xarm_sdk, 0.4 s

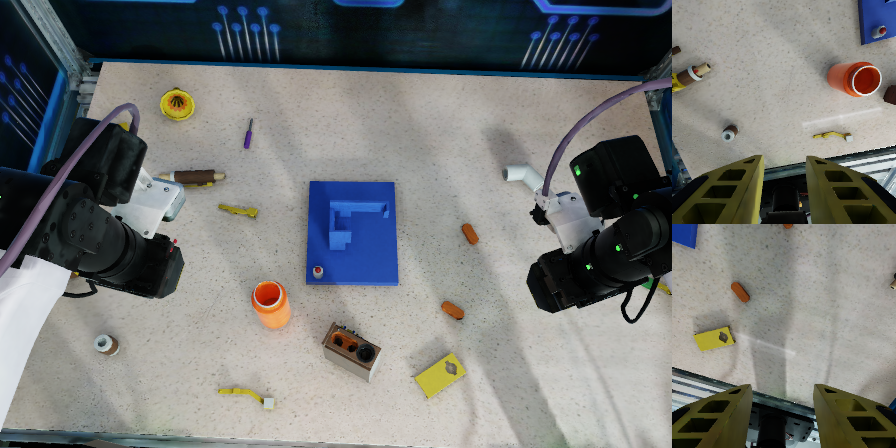R 249 -242 209, 9 3 -100, 36 -93 0, 39. L 240 258 236, 16 -4 -99, -21 -98 1, 26. Camera 34 34 826, 43 1 -90, 4 -100 1
right.set_servo_cartesian([249.2, -241.7, 208.5, 179.8, -5.6, 21.0])
right.set_gripper_position(352)
left.set_servo_cartesian([239.5, 257.9, 235.7, 179.6, -9.2, -12.1])
left.set_gripper_position(236)

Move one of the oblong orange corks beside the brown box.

right.set_servo_cartesian([267.9, -210.0, 158.2, 179.0, -4.0, 35.7])
right.set_gripper_position(347)
left.set_servo_cartesian([239.4, 257.9, 235.5, 179.6, -9.2, -12.1])
left.set_gripper_position(226)
